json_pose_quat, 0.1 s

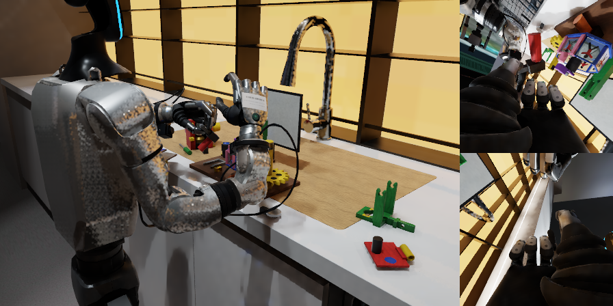R 262 -63 243, 2 99 17, -35 16 -92, 33, tips -7 -72 142, -6 -120 144, 3 -82 91, 19 -84 92, 32 -91 85. L 251 -15 149, -24 -86 -45, 69 -48 55, 7, tips 0 92 134, 0 114 136, 6 89 85, 19 95 84, 32 100 78. Camera -221 -670 378, 60 73 -33, 77 -64 0
{"right": {"position": [0.262, -0.063, 0.243], "rotation": [0.753, -0.634, 0.120, 0.130], "gripper": 0.033, "thumb": [-0.007, -0.072, 0.142], "index": [-0.006, -0.120, 0.144], "middle": [0.003, -0.082, 0.091], "ring": [0.019, -0.084, 0.092], "little": [0.032, -0.091, 0.085]}, "left": {"position": [0.251, -0.015, 0.149], "rotation": [0.435, 0.809, 0.269, -0.290], "gripper": 0.007, "thumb": [0.000, 0.092, 0.134], "index": [0.000, 0.114, 0.136], "middle": [0.006, 0.089, 0.085], "ring": [0.019, 0.095, 0.084], "little": [0.032, 0.100, 0.078]}}

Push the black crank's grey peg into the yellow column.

{"right": {"gripper": 0.030}, "left": {"position": [0.252, -0.016, 0.161], "rotation": [0.474, 0.769, 0.274, -0.330], "gripper": 0.000, "thumb": [0.000, 0.091, 0.134]}}
